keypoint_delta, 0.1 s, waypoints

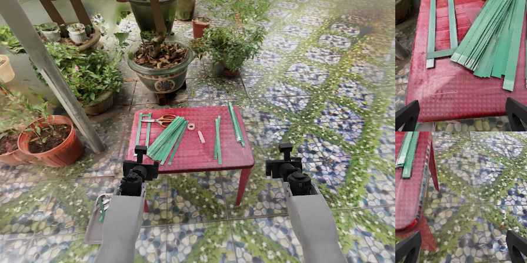R 346 708 448, 9 58 81, 99 -14 0, 89. L -228 724 444, -8 61 79, 99 13 -1, 89. Base. Camera 792, 0 76 65, 100 0 0

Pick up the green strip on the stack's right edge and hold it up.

L500500500 B505501500
